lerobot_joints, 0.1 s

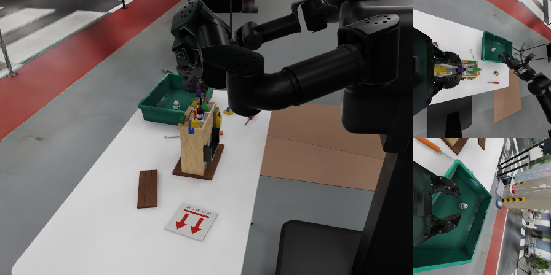R joints -50 -60 65 -76 -65 19 12, 614 -363 108, 69 33 -64, 42 -91 0, 50. L joints -84 36 -71 -106 39 63 -52, 470 -4 284, 2 -53 -85, -100 -2 -1, 18. Camera 152 1109 837, 21 -82 -54, -97 -25 0
{"right_j1.pos": -50.4, "right_j2.pos": -60.2, "right_j3.pos": 64.9, "right_j4.pos": -76.2, "right_j5.pos": -65.3, "right_j6.pos": 19.1, "right_j7.pos": 12.2, "right_grip.pos": 54, "left_j1.pos": -83.6, "left_j2.pos": 35.8, "left_j3.pos": -71.3, "left_j4.pos": -105.7, "left_j5.pos": 39.1, "left_j6.pos": 63.1, "left_j7.pos": -52.3, "left_grip.pos": 19}

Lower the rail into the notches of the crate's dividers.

{"right_j1.pos": -50.4, "right_j2.pos": -60.2, "right_j3.pos": 64.9, "right_j4.pos": -76.2, "right_j5.pos": -65.3, "right_j6.pos": 19.1, "right_j7.pos": 12.2, "right_grip.pos": 55, "left_j1.pos": -82.6, "left_j2.pos": 35.3, "left_j3.pos": -73.0, "left_j4.pos": -105.2, "left_j5.pos": 37.7, "left_j6.pos": 62.6, "left_j7.pos": -51.5, "left_grip.pos": 5}
